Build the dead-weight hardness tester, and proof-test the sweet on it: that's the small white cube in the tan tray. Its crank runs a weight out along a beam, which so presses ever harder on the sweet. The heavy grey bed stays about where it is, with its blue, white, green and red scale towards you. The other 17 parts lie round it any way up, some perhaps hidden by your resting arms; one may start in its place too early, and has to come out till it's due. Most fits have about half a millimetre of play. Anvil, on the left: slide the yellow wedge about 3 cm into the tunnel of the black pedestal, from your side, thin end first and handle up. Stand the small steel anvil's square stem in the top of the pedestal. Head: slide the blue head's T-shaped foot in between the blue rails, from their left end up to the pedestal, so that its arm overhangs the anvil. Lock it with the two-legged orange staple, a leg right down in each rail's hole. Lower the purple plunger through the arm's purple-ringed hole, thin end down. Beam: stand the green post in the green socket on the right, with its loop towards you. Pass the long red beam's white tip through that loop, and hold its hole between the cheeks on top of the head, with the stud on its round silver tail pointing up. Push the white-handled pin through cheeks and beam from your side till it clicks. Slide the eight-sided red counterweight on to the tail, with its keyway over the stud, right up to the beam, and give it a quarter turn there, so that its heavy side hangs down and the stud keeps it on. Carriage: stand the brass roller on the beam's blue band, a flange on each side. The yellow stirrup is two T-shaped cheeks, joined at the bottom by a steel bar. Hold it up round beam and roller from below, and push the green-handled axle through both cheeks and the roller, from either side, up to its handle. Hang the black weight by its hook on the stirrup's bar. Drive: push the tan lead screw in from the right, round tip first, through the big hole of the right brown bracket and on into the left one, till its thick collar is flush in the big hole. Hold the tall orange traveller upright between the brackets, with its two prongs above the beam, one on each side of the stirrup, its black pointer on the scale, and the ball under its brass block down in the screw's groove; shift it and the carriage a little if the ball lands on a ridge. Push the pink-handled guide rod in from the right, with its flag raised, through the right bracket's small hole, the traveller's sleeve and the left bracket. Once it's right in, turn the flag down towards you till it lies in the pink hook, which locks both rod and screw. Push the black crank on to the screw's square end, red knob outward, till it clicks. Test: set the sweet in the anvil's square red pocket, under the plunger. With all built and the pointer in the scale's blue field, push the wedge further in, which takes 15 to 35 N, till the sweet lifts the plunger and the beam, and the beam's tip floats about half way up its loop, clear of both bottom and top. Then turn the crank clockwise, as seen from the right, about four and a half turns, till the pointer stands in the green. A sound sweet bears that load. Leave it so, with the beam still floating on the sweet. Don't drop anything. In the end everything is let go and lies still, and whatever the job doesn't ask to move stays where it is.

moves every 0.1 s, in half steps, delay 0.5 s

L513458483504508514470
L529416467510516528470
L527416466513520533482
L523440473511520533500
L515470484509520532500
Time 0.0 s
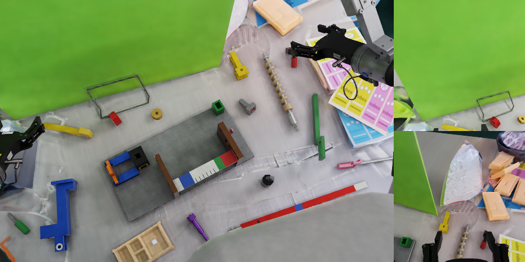C571 R562670368453556568582501557071e596664249 L412669315494557582600500507070e454661195

L512488493511520533500
L510500495509520532500
L510504495509518532500
L507504496510518530500
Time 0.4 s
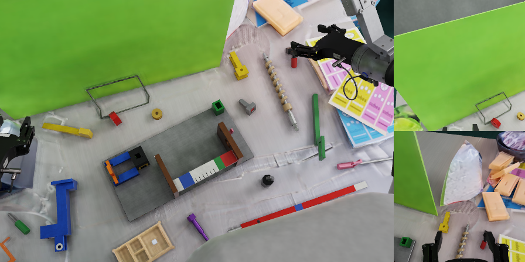C571 R562670368453556568582501557071e596664249 L417653310494549587598521495041e453658187

L509504497510520530500
L507502496510520530500
L507504496510520528500
L507504496512522529500
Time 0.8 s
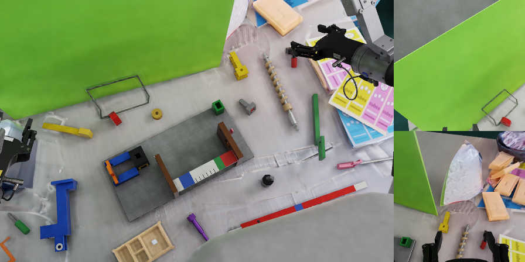C571 R562670368453556568582501557071e596664249 L420650310496539592587546484041e452654179

L507504496512522529500
L506504495510522528500
L507502498511524526500
L507500498513524527500
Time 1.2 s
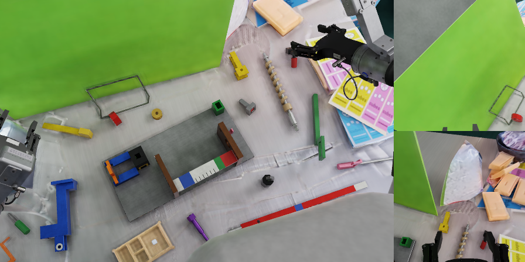C571 R562670368453556568582501557071e596664249 L422650309503531595572565476041e451651174

L504500499513522527500
L506500500513522527500
L508498502513524527500
L507500504510526528500
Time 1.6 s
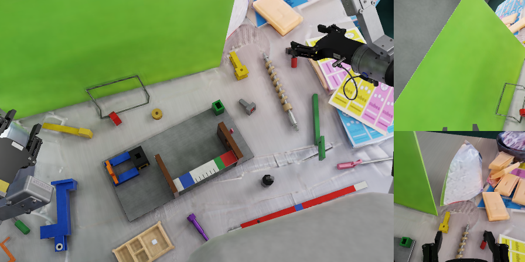C571 R562670368453556568582501557071e596664249 L425650309515523596552581472041e448649173

L507500506509526528500
L504498507509526528500
L503498509509526528500
L502500513507526527500
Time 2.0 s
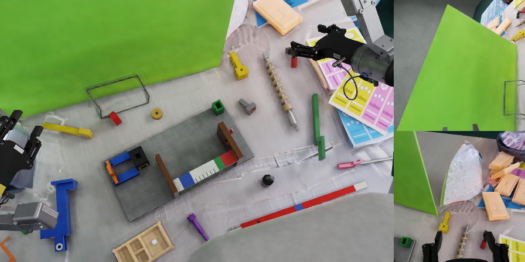C571 R562670368453556568582501557071e596664249 L427649308528518594529592474041e443647175

L502500515505528526500
L499498516505528526500
L499498516505526526500e445468544
L499498516503528526500e448464543
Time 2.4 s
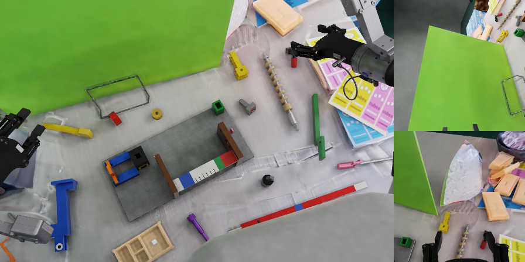C571 R562670368453556568582501557071e596664249 L429649309542520589504597476041e435646181

L500504515502530530500
L499498518504528528500
L502500515502528528500
L499504512502528530500
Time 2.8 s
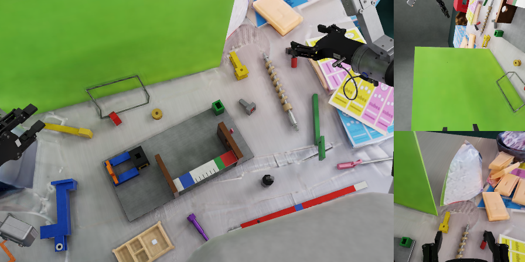C571 R562670368453556568582501557071e596664249 L429650312554526580481596482041e426642189

L499502512502528528500
L498500514502528528500
L499498516502528530500
L499496518502526528500
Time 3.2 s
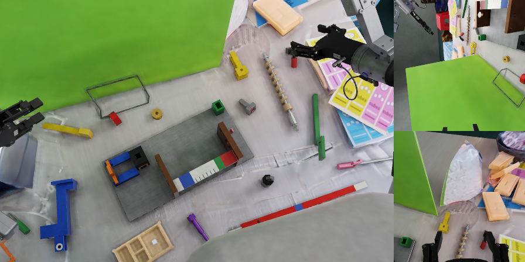C571 R562670368453556568582501557071e596664249 L430651315564536568459591490041e415631198

L499494518502526528500
L501496519497522530500
L503494520493520531500
L499506516488516532500
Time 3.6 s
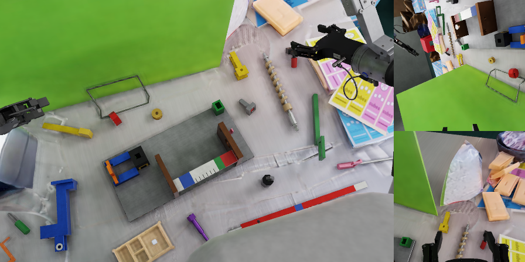C571 R562670368453556568582501557071e596664249 L431653317568550554440580502041e407618207

L497518518486512533500
L495542515486510533500
L496558513487510530500
L497560510489508522500
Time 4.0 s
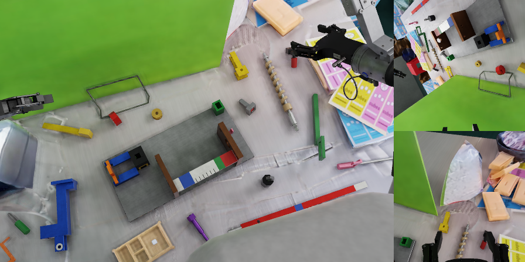C571 R562670368453556568582501557071e596664249 L431653320564565541426566511041e405608217

L499562510490506520500
L497568510490506520500e513490541
L500574506488508519500e515488546
L494548507493506517500
